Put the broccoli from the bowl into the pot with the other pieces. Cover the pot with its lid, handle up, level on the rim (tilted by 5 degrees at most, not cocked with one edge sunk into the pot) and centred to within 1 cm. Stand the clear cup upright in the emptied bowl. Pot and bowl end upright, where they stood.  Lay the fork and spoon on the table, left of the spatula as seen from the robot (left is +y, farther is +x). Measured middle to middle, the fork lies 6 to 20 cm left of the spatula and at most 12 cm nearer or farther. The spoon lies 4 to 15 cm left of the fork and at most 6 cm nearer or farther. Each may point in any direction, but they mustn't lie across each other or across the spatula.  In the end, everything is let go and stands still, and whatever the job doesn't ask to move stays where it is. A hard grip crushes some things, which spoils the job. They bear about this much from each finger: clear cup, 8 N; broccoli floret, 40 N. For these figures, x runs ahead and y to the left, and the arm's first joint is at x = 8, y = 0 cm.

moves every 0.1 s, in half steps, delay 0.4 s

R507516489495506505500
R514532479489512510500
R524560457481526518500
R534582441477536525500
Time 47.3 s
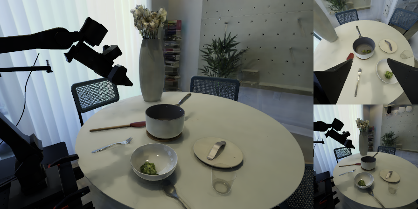C524 R474550404561564546559502419086

R542602426472546534500
R543606422471548538500
R543606422475550539477
R543608424479550540477
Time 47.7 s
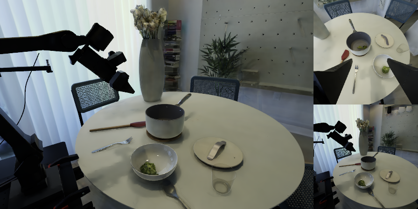C524 R478561397559576528546497411086

R539610432486546538489
R538612434488544536510
R530594450491532527500
R522580464495522519500
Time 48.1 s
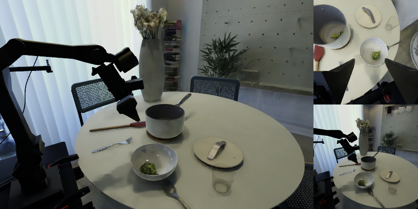C524 R486580384543590499520490402063

R513554483497510510500
R509538490499506504500
R503518497
R501508498
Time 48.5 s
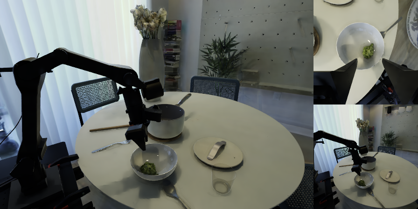C524 R492602371518597482495483402061

hold
hold
R501512498500492500500
R503526497498482499500
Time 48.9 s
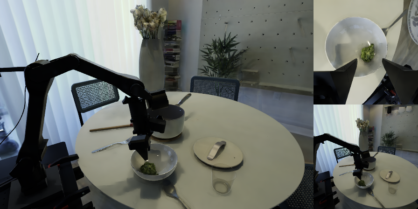C524 R493607370516597482493483402061

R505548495498484499500
R508562494500492500500
R505556495
R505544497
R504530499
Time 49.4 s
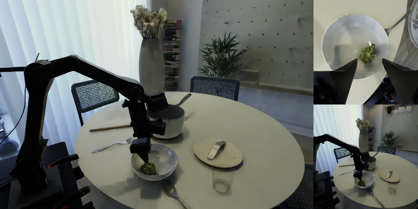C524 R494611369517597483499482402061

R502522499
R501510498500500500495
R500504500500500500495
R499500502500500500492
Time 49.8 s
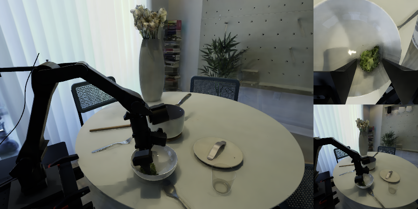C524 R495621368518597483501482402061

R500500500499500502492
R500500500500500500492
R500500500500500500492
R499500502500500500492
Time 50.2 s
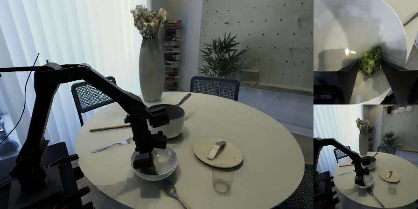C524 R495623368518597483501482402053

R500500500500500500492
R500500500500500500492
R500502500500500500495
R500480500500500500495
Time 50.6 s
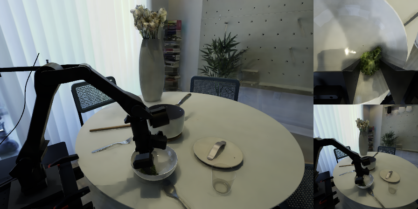C524 R495623368517597483501482402039

R500460500502500499506
R503422511507498496500
R503396521511496497500
R510382548516494494500
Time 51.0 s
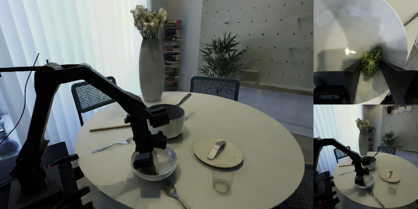C524 R495623368517597483501482402039

R513384570520494493500
R522404599523494492500
R526422614525494490500
R530450630527492491500
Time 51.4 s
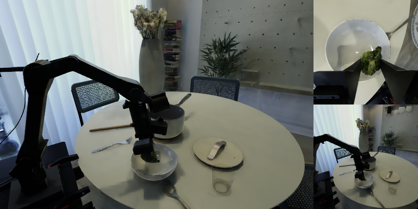C524 R496604372520597489503489401039

R531468634527494491500
R534484639527494491500
R534494639527496493500
R534502639527496493500
